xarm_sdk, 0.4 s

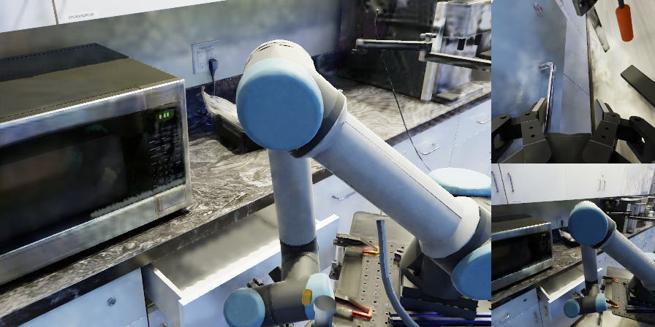R 328 26 53, -5 -76 -65, -74 46 -49, 58. Camera 149 851 866, 26 -85 -46, -96 -30 0
arm.set_servo_cartesian([327.7, 25.8, 53.0, -143.0, -35.9, -145.8])
arm.set_gripper_position(580)

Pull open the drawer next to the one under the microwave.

arm.set_servo_cartesian([307.6, 38.3, 54.0, -143.3, -36.0, -145.5])
arm.set_gripper_position(582)
